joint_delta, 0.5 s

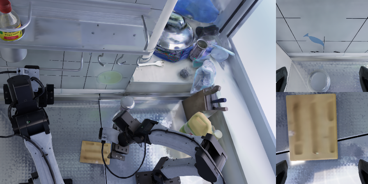R joints 46 70 35 -36 -11 -30, 146 -32 63, 9 36 -93, 98 -20 1, 97. L joints 18 52 65 -47 15 10, 279 274 316, 83 0 -56, 0 -100 1, 98. Camera -228 208 1120, 49 -31 -81, -16 -95 27

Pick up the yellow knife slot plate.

R508502482506489489501
